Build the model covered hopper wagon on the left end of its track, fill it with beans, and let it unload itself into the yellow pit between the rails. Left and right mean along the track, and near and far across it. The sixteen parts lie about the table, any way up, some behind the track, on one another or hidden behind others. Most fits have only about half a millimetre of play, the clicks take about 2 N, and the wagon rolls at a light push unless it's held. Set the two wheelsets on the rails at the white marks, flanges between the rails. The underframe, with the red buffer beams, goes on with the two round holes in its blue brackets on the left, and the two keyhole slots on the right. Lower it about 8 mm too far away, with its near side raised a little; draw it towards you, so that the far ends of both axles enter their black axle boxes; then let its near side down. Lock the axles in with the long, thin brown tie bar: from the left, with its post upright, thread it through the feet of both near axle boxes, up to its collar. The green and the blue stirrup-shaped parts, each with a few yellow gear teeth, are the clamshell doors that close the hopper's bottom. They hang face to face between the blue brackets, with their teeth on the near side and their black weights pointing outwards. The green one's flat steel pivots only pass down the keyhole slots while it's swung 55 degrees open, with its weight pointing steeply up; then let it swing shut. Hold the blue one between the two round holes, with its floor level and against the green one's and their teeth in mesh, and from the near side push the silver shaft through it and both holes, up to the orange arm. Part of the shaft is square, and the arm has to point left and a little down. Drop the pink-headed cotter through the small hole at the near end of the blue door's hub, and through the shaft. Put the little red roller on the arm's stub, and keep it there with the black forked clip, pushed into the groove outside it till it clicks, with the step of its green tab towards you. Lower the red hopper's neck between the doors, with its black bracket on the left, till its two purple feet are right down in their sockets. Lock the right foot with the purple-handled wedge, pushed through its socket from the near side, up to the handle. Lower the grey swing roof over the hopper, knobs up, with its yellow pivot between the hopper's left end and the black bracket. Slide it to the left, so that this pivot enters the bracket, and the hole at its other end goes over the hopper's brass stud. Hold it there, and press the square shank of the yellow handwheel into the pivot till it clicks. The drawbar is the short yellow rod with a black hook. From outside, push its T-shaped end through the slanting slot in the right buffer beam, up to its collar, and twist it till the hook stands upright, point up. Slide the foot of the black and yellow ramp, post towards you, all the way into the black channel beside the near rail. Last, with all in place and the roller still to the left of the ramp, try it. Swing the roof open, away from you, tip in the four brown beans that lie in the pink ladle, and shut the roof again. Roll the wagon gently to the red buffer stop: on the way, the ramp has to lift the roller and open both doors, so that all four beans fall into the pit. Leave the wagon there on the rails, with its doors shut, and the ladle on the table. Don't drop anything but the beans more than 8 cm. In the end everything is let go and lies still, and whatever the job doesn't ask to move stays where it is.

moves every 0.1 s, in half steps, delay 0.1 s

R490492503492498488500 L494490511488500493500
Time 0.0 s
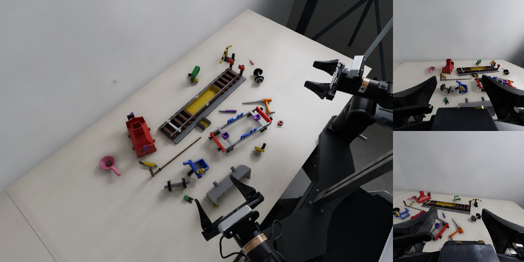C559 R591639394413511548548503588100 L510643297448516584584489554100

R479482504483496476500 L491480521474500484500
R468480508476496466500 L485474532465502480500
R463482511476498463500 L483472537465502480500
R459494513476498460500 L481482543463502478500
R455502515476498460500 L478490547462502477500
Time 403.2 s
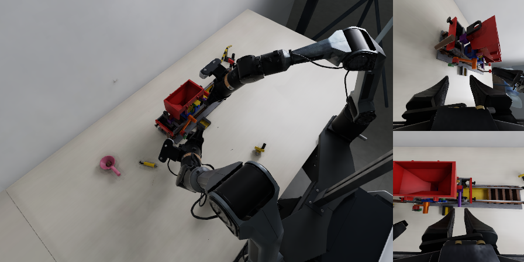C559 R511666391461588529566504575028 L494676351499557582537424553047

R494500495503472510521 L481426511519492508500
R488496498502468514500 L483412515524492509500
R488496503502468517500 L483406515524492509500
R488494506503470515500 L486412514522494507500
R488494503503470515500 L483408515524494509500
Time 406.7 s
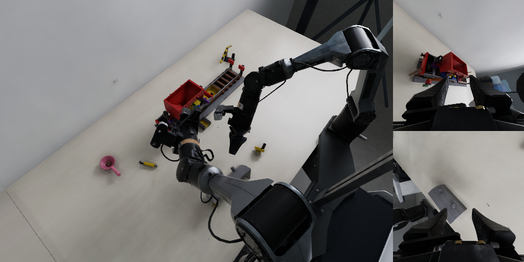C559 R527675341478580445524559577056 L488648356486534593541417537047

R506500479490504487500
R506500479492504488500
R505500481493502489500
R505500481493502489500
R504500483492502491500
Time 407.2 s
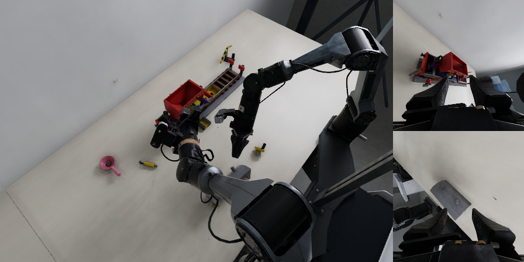C559 R530675337484579441530561573056 L488648356486534593541417537047

R500500487493502492500
R496502492495502496500
R495502496
R495502496
R495504496
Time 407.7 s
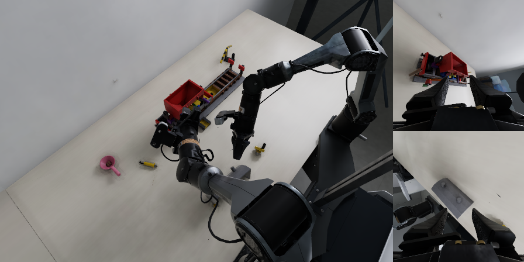C559 R530674335485578439532562572056 L488648356486534593541417537047

R494504498
R494504498
R496502499
hold
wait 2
R493510492503500502474
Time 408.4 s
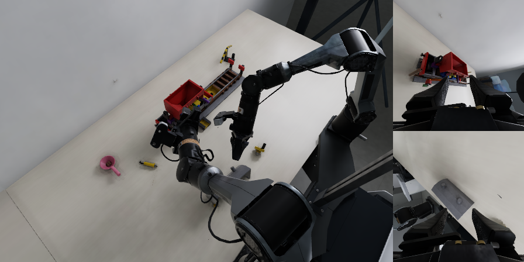C559 R530675335485578439532562571056 L488648356486534593541417537047

R487522484508502506474
R482532481510502510486
R479534481511504512500
R485528490508502509500
R492528491506502505500
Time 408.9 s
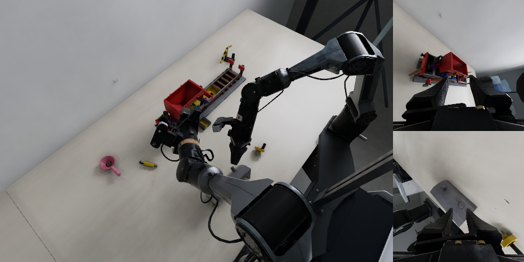C559 R527679331482579442530561574031 L488648356486534593541417537047

R496526492
R496526492
R497520498
R498518499
R497518498
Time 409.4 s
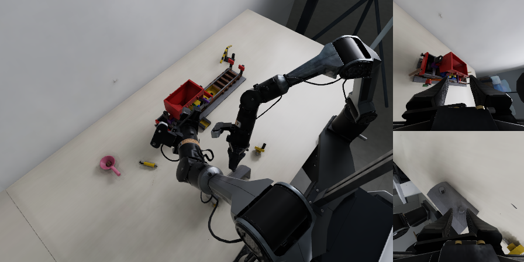C559 R526682329482580442530560574031 L488648356486534593541417537047

R497520495
R497522495
R497516498
R498510503
R498506503
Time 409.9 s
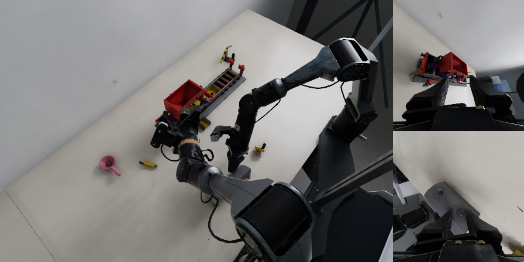C559 R526684327482580442530560574031 L488648356486534593541417537047

R499506504
R498506506
R499506504
R499504504
R500504503
hold
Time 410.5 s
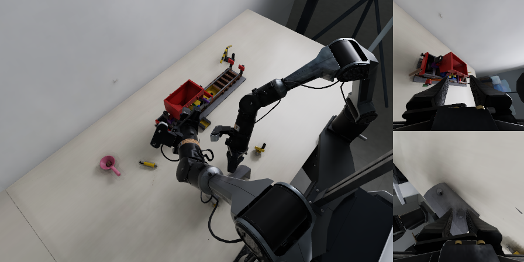C559 R525685328481580443530560574031 L488648356486534593541417537047

hold
hold
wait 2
R502500501500498500470
R502500501500498500470
R500500500500500500484
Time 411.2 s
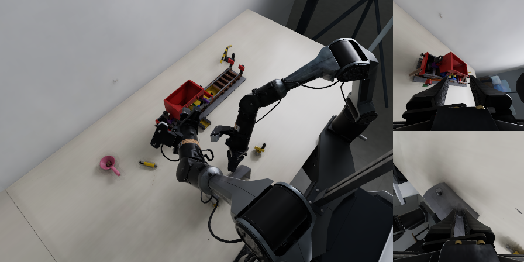C559 R526685328481580443529560575012 L488648356486534593541417537047

R500500500500500500489
R500500500500500500489
R500500500500500500489
R503490500
R504482501
R504462501
R503442502
R502422501
R498412499
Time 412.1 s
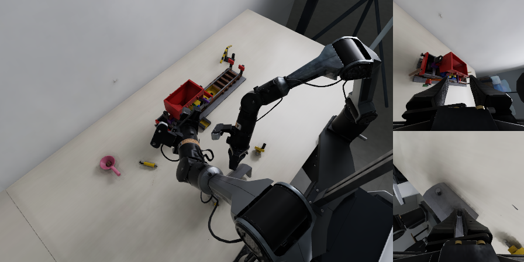C559 R527681328482581444530559575012 L488648356486534593541417537047

R497430498
R497454498
R498472499
R498478499
R497478498
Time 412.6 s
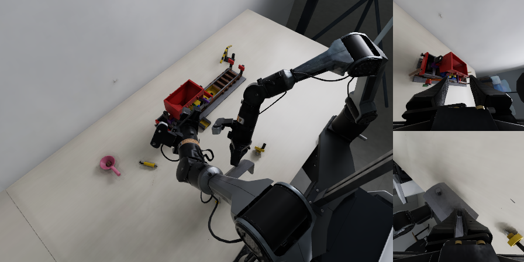C559 R527675328482581444530559575012 L488648356486534593541417537047

R497478498
R496482499
R496488499
R497494500
hold
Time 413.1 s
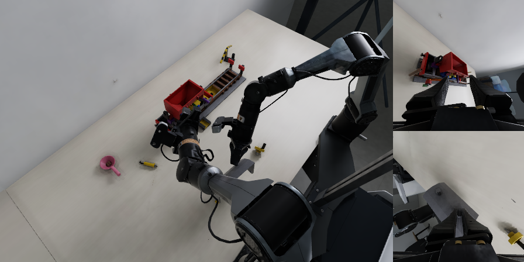C559 R526672328481580443529560575012 L488648356486534593541417537047

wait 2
L494492498500506516500
L487484497499512530500
L486478499500518541500
L484478500499520546500
L487482500500520548500
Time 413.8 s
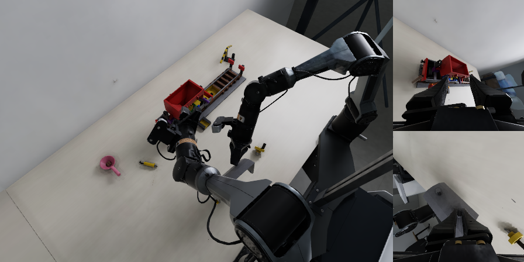C559 R526672328481580443529560575012 L486645356487533594558426534047

L487486500498520547500
L486490499498518547500
L484494500498518544500
L484500500498520544500
L484502500498520544500
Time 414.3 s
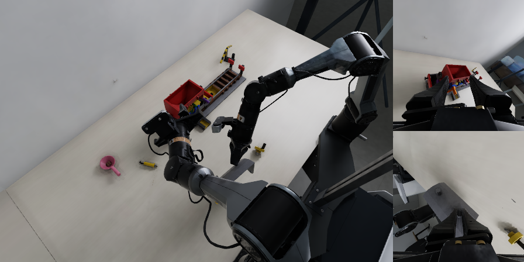C559 R526672328481580443529560575012 L482641356490529595583449525047

L484502500497520546500
L486504502497520546500
L486504502496520543500
L486506499496520543500
L486506499496518543500
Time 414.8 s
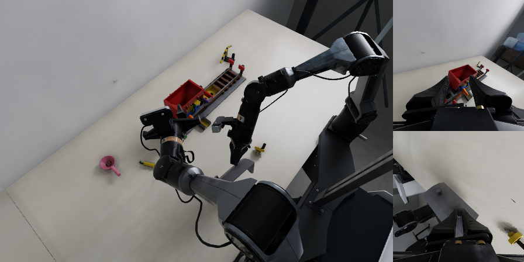C559 R526672328481580443529560575012 L479640356494528596597479513047

L486508499498518544500
L484508500498518544500
L484510500496520543500
L484510500496520543500
L486512499496520543500
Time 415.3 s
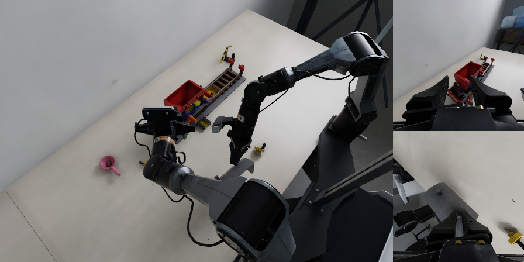C559 R526672328481580443529560575012 L476640356497528596599511500047

L486514499496520543500
L484514498498518542500
L483516499498518542500
L483516499498518542500
L484518500498520542500
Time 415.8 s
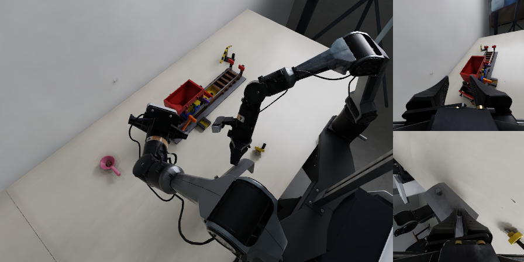C559 R526672328481580443529560575012 L472641356500529596590541487047

L486518499498520542500
L486520499498520542500
L484520498496518543500
L484522498496518543500
L484524498498518542500
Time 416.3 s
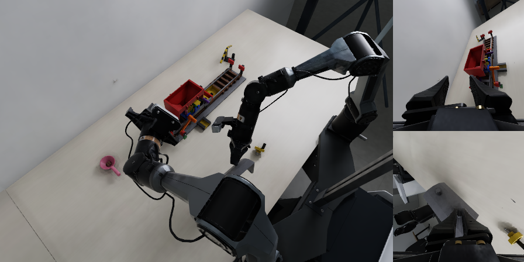C559 R526672328481580443529560575012 L469642357504532595570567475047

L483524499498518542500
L483526499498520542500
L483526499496518540500
L486526499497518536500
L490524497497512526500
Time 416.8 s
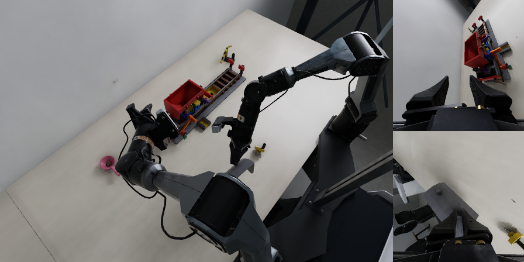C559 R526672328481580443529560575012 L466645357506534594542584467047

L490524497498510522500
L490524497498510519500
L490526497498510522500
L491526498498508519500
L494520498498506512500
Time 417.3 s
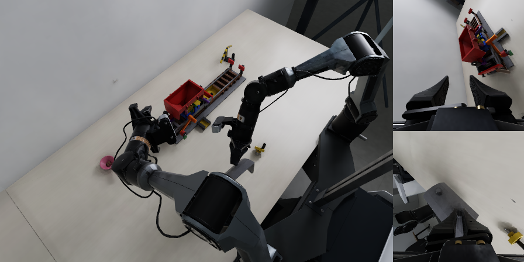C559 R526672328481580443529560575012 L464647357507536593526589464047

L496516499
L497514498
L497514498
L497514498
L497514498
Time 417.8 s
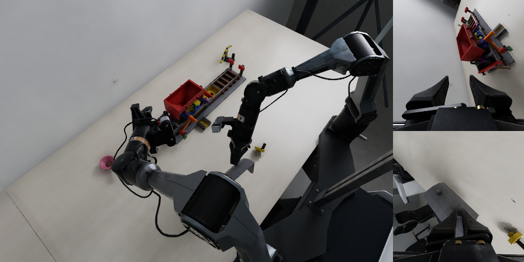C559 R526672328481580443529560575012 L464648357507536593521590463047

L498510496
L501506498
hold
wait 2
R486470530509498507490
R471442559517498517490
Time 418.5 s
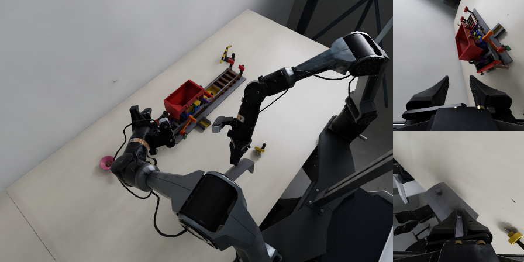C559 R526671328481581444528559576012 L463650356507537593522590463047

R458424584524498524490
R453420593529496528490
R454426599532496528490
R454432599532496528490
R458442592528496525490
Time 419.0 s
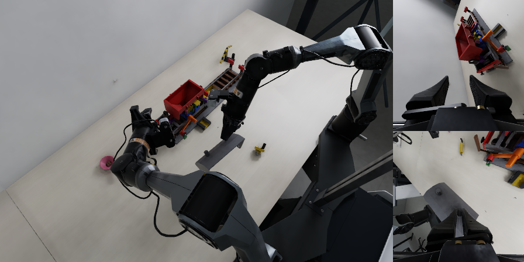C559 R516655347467585459516548586012 L463650356507537593522590463047

R461450581525494523490
R467458571522494520490
R466460568522494520490
R464464571524496522490
R463466568522496523490
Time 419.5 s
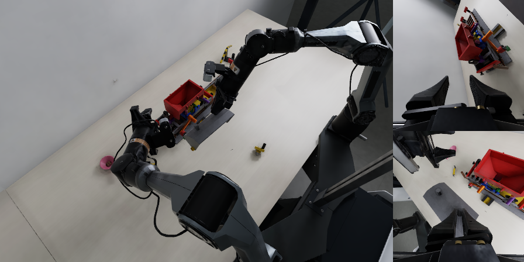C559 R508645362454584471506536593012 L463650356507537593522590463047

R461470571522496523490
R456470575524496524490
R455472569522498523490
R454476573524498524490
R452480577524498524490
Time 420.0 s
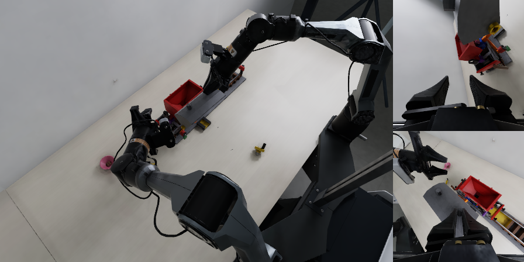C559 R502638376444580481499522598012 L463650356507537593522590463047

R455482572522498523490
R458488566521498522490
R461492558519498521490
R463496550516498518490
R466496542513498516490
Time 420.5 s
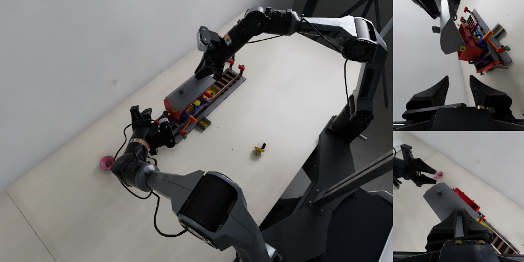C559 R496635388434575490495509599012 L463650356507537593523590463047

R471496536512498514490
R476496524508500512490
R479502517504500511490
R483508512503502510490
R483514512502502507490
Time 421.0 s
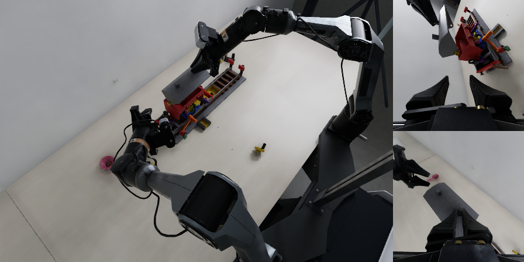C559 R493635392431572493493503600012 L463650356507537593523590463047

R486522512501502506490
R487524513502502504490
R488522511
R491518508
R491512505
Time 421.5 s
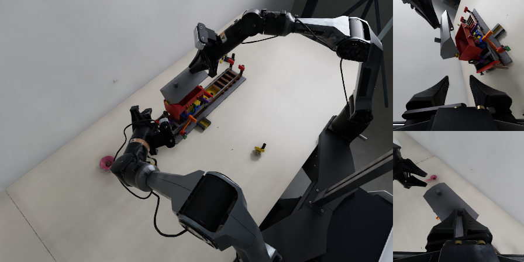C559 R492637394429570494493501600012 L463650356507537593523590463047

R492510504
R492510504
R492508504
R493508502
R496506502
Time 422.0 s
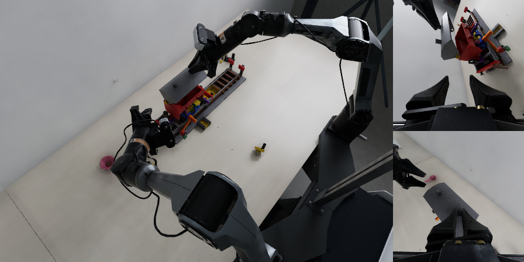C559 R491637395429570495493501600012 L463650356507537593523590463047

R499504502
hold
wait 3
R501500498
R501500498499498502490
R501500498
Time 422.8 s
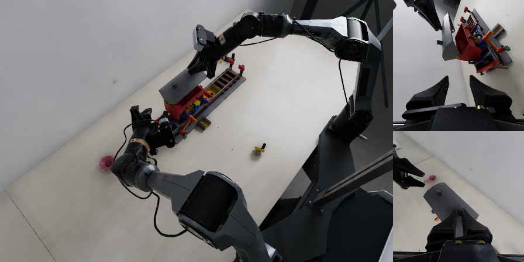C559 R491639395429570494494501600012 L463650356507537593523590463047

hold
hold
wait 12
R500506500
R502512501
R502512501
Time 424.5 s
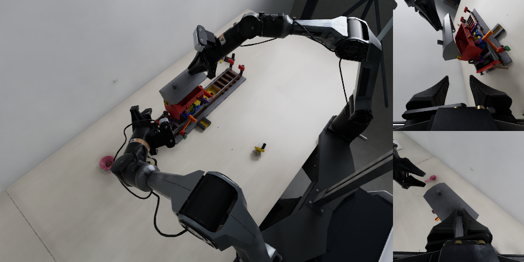C559 R491639395428569494493502600011 L463650356507537593523590463047

R500514500
R498514499
R498512499
R500516500
R498518499
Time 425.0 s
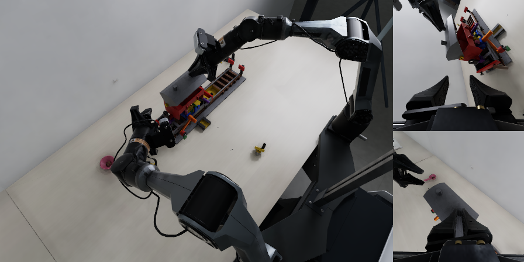C559 R491642395428569494493502600011 L463650356507537593523590463047

R498516499
R497516500
R498518499
R498520499
R500524500
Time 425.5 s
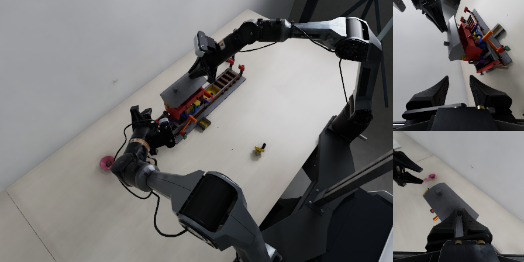C559 R491644395428569494493502600011 L463650356507537593523590463047

R500524500
R497522500
R497524500
R497526500
R500528500
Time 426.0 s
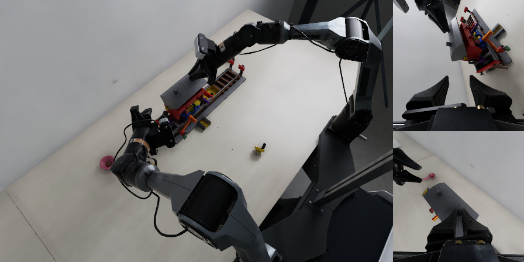C559 R491646395427568494493501600011 L463650356507537593523590463047

R500532500
R498532499
R497530500
R497526500
R498520499
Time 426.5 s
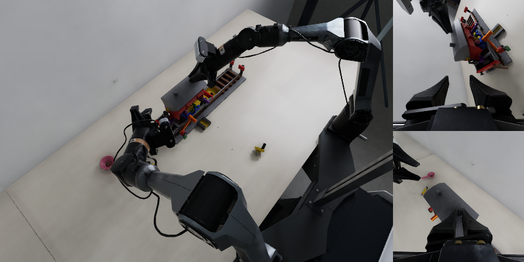C559 R491648395427568494493501600011 L463650356507537593523590463047

R498518499
R500516500
R500514500
R500510500
R500504500
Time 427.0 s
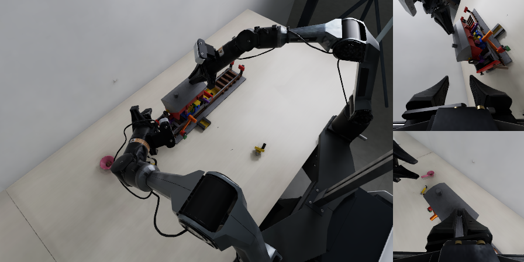C559 R491650395428569494493502600011 L463650356507537593523590463047

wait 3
R499500494
R497500490498500499490
R497502490
R497500490
R498500493
R498498493
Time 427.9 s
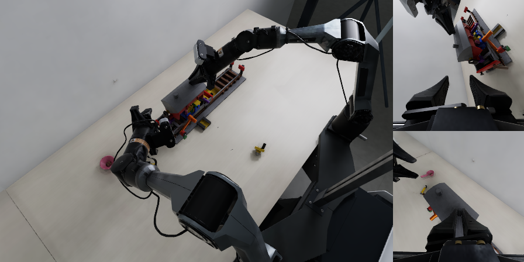C559 R491651395428569493493503600011 L463650356507537593523590463047

R498498493
R498498493
R499498494
R498498496
R500498497
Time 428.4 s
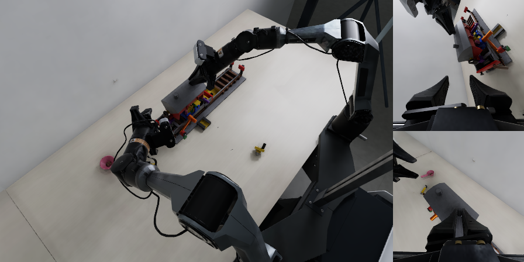C559 R491651394428569493493502600011 L463650356507537593523590463047

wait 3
R497498498
R497498495
R495498493
R495500493
R495500493
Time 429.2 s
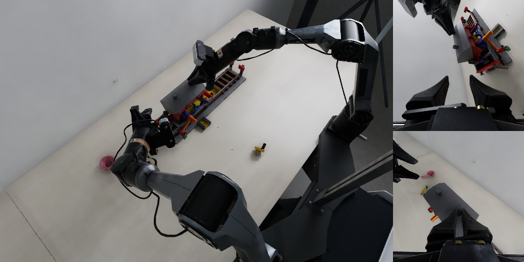C559 R490651394428569494493502600011 L463650356507537593523590463047

R493500492
R497500495
R498500496
hold
hold
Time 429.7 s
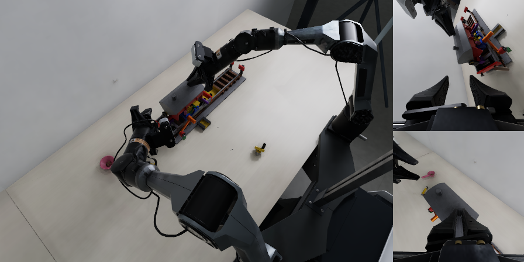C559 R490651393428569494493502600011 L463650356507537593523590463047

hold
L494474508506488505510
L488450516512474510510
L484430526514462508505
L488420534513456506500
L498426534510452497500
L507434533509452492500
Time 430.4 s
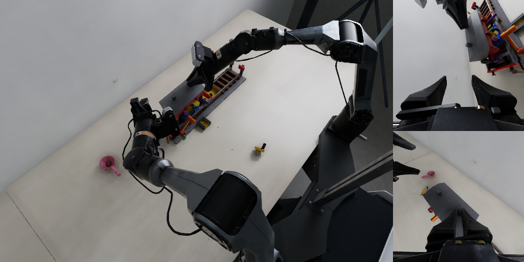C559 R490651393428569494493502600011 L462642361488532594526592472056

L523452529504454485500
L536464526501456480500
L546498519493460474500
L553528514487464469500
L536528506488474477500
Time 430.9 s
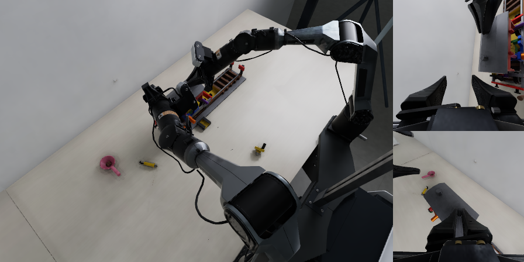C559 R489651393428569493493502600011 L471638368464538585546587481056

L544528502486480479500
L557526502486482479500
L558524501486482479500
L571522501486486479500
L575516499488486477500
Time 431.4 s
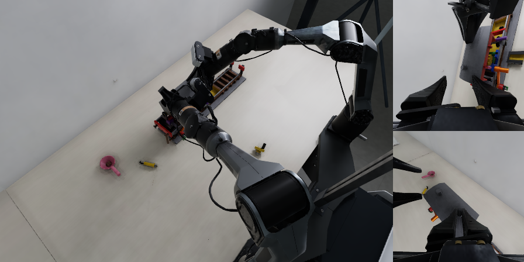C559 R489651393428569493493502600011 L483647369462554575562575477056

L572508499491488480500
L574510497488492483500
L576510494487492482500
L575510496487494482500
L575512493484494482500
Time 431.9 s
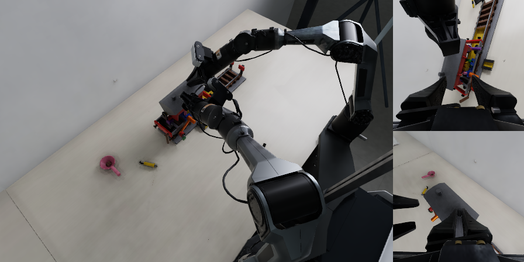C559 R489651393428569493493502600011 L499653368466568565573563473056

L574518490481496482500
L575524486479496481500
L576530482477498481500
L577534480477498481500
L576538479475498483500
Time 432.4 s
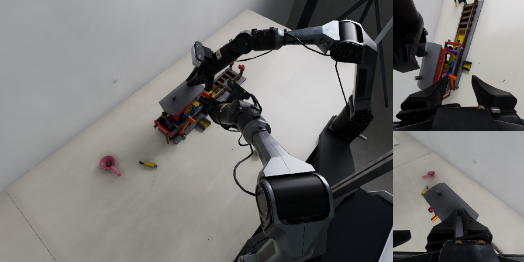C559 R489651393428569493493502600011 L514659364474580553581548466056

L576538476473498483500
L575536473473498483500
L574532472473498483500
L575530470474500484500
L577530467471502485500
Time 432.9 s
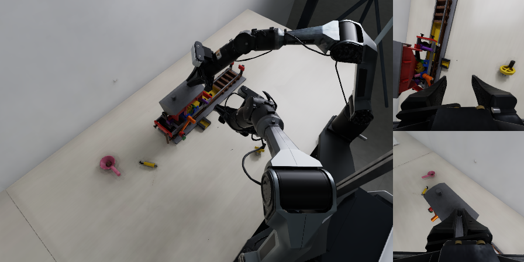C559 R489651393428569493493502600011 L528666359482591538585533460056

L573528466473502486500
L573528463471502485500
L570526464473502486500
L563522466474502487500
L547514476481502492500
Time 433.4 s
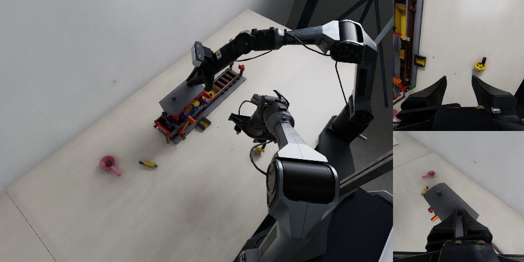C559 R489651393428569493493502600011 L544673351493598519588515455056

L538510482482502493500
L532508485485502493500
L531508484487502494500
L528506487488502496500
L523504490490502497500
